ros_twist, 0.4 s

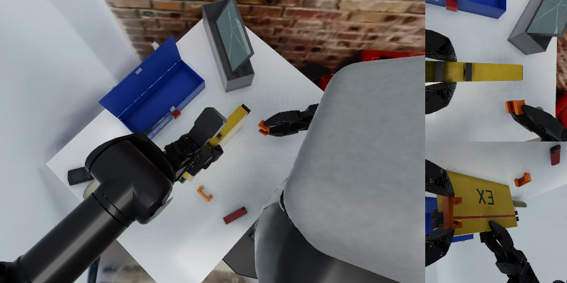R 197 -139 125, 62 77 -17, 27 0 96, 50. L 277 2 143, -1 -50 -87, -100 0 1, 30. Camera 183 100 854, 13 -14 -98, -72 -69 0

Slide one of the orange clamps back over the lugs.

right_twist: {linear: {x: 0.053, y: -0.027, z: -0.005}, angular: {x: 0.05, y: -0.53, z: 0.20}}
right_gripper: {position: 0.009}
left_twist: {linear: {x: 0.000, y: 0.000, z: 0.000}, angular: {x: 0.00, y: 0.00, z: 0.00}}
left_gripper: {position: 0.000}
